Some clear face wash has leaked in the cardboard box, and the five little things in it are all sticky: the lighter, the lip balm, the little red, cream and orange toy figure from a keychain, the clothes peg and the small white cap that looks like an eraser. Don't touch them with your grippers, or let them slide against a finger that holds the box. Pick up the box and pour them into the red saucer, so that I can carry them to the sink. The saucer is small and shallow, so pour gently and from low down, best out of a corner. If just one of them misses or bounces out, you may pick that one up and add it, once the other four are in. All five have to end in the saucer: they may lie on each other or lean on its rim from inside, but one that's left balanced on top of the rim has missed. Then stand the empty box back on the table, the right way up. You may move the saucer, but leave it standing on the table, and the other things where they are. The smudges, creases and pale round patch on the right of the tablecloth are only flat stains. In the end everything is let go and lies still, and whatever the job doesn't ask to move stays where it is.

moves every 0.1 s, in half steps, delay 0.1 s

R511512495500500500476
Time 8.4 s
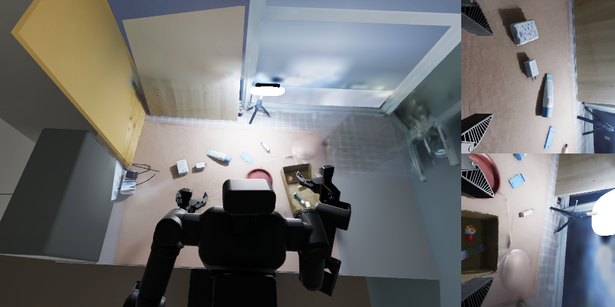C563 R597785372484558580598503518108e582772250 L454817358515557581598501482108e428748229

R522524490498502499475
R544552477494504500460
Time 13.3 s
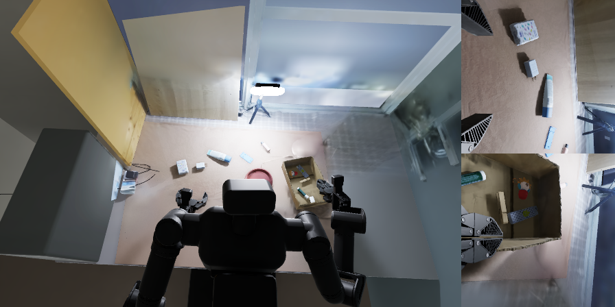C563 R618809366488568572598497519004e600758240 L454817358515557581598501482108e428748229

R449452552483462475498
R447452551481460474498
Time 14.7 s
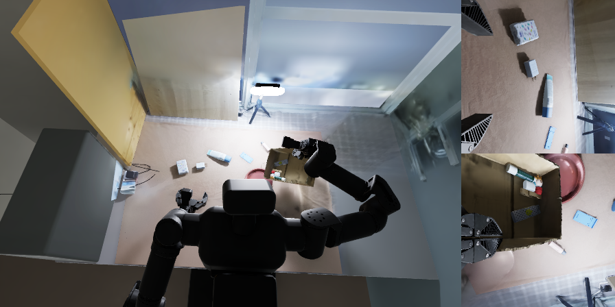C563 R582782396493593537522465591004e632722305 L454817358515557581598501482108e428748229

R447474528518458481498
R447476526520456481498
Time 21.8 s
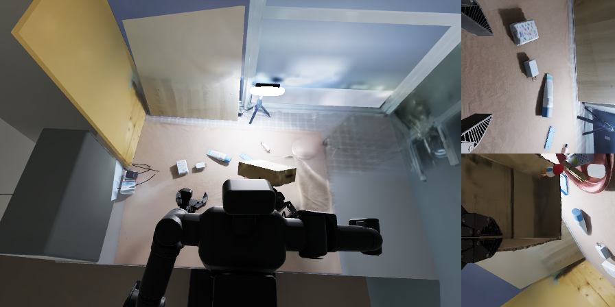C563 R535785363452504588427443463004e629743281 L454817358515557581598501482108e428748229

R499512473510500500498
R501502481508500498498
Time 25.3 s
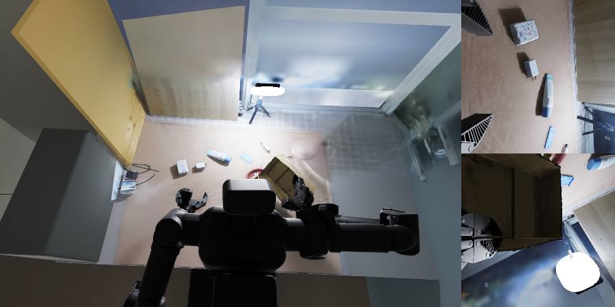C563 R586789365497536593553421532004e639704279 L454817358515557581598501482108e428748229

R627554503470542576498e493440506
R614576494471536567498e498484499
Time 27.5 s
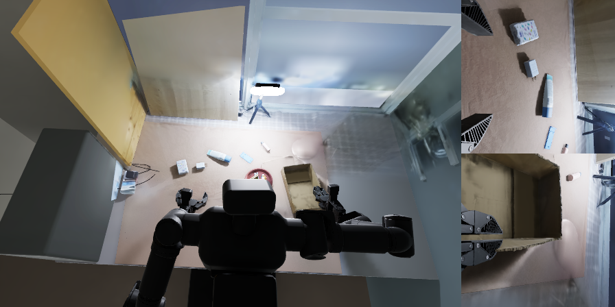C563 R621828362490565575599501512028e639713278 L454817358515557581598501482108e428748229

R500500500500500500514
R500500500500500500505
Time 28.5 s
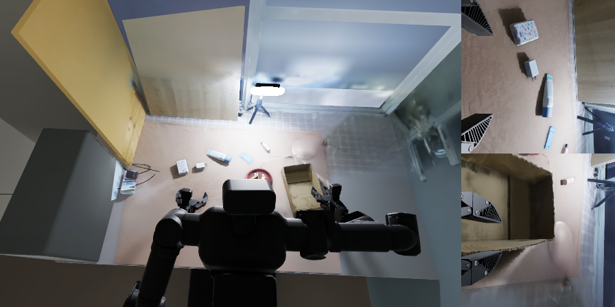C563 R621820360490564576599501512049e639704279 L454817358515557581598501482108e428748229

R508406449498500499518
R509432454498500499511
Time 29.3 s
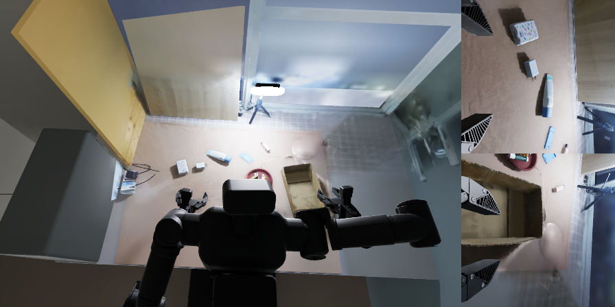C563 R622801351490565576599500512069e636683281 L454817358515557581598501482108e428748229

hold
hold
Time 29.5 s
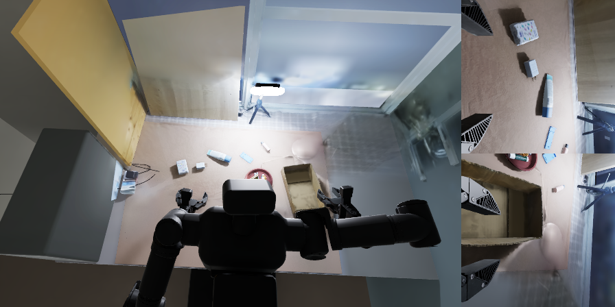C563 R622801351490565576599500512069e636683281 L454817358515557581598501482108e428748229

hold
hold
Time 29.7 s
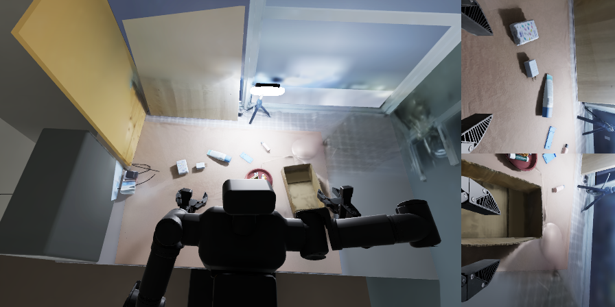C563 R622801351490565575599500512069e636682281 L454817358515557581598501482108e428748229

hold
hold
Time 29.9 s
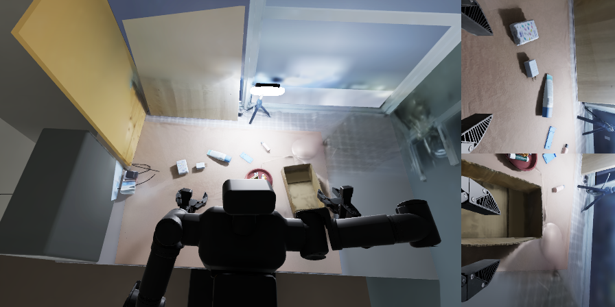C563 R622801351490565575599500512069e636682281 L454817358515557581598501482108e428748229

hold
hold
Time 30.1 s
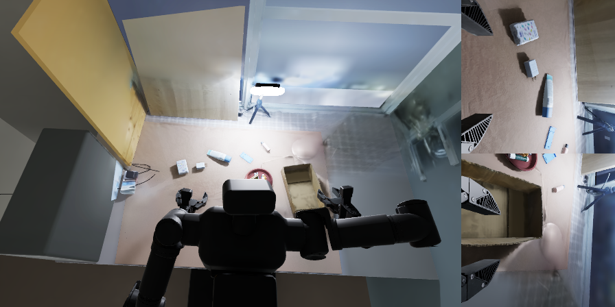C563 R622801351490565575599500512069e636682281 L454817358515557581598501482108e428748229

hold
hold
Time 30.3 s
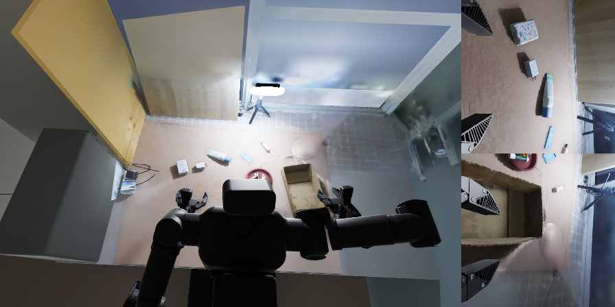C563 R622801351490565575599500512069e636682281 L454817358515557581598501482108e428748229

done
